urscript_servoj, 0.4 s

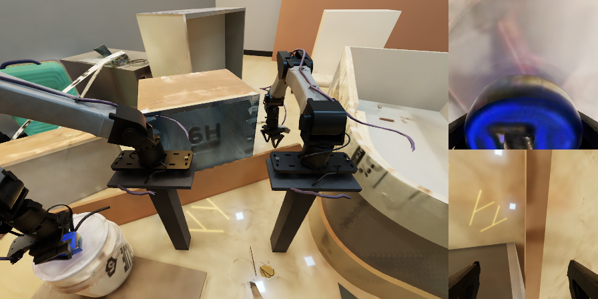R joints 0 172 115 -43 4 67, 424 -217 218, -17 -7 -98, -91 -38 19, 69. L joints 114 146 59 -4 0 -7, -126 482 257, 1 -2 -100, 86 52 0, 71. Camera -329 4 802, 77 3 -64, 3 -100 -1
servoj([-0.0025, 3.0073, 2.0080, -0.7446, 0.0738, 1.1775]) # right
rq_move(60) # right
servoj([1.9956, 2.5514, 1.0246, -0.0660, 0.0027, -0.1182]) # left
rq_move(52) # left

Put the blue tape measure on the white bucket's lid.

servoj([-0.0029, 3.0053, 2.0011, -0.7480, 0.0744, 1.1784]) # right
rq_move(63) # right
servoj([2.0014, 2.5530, 1.0311, -0.0629, 0.0047, -0.1165]) # left
rq_move(166) # left
